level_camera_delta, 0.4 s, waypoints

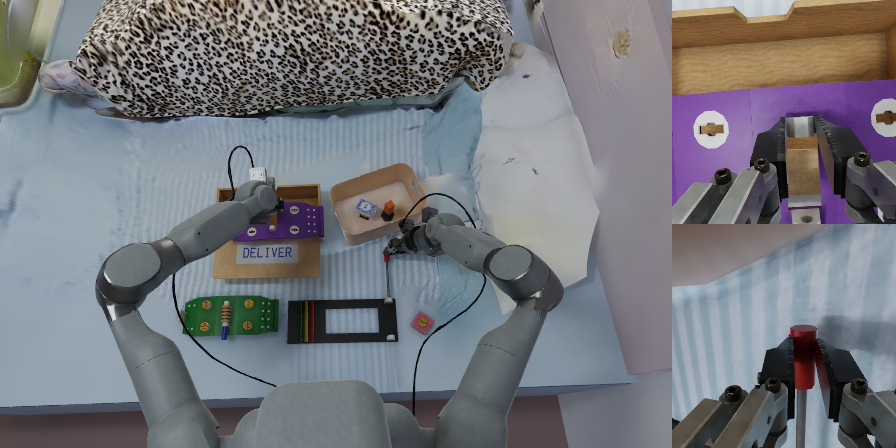R 150 1390 511, -42 90 8, 91 42 1, 17. L -203 1253 603, -1 94 34, 100 0 5, 18. Camera 1418, -1 91 40, 100 1 0

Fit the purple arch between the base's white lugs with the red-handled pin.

R500500500500500500483 L571501348500501500482
